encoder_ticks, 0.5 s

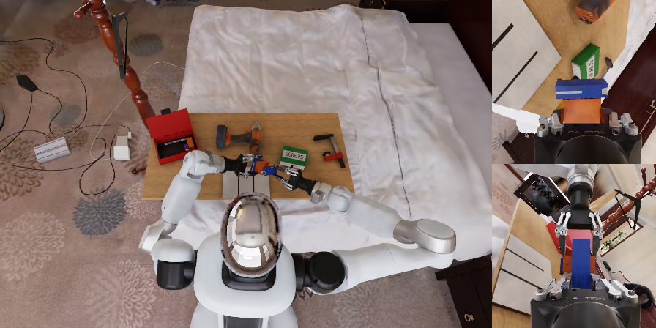R joints -151 -15 86 113 16 27 9, 459 -90 277, 49 86 -16, 62 -21 75, 30. L joints 34 -64 -12 -110 -164 4 -74, 475 -31 278, 27 -84 -47, 63 -22 75, 60. Camera -168 6 1376, 51 2 -86, 5 -100 1
330,1876,3031,3333,2231,2360,2153,30,2439,1325,1910,792,185,2097,1205,60

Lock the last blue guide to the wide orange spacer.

326,1860,3031,3326,2236,2355,2160,0,2439,1325,1910,792,186,2097,1205,19
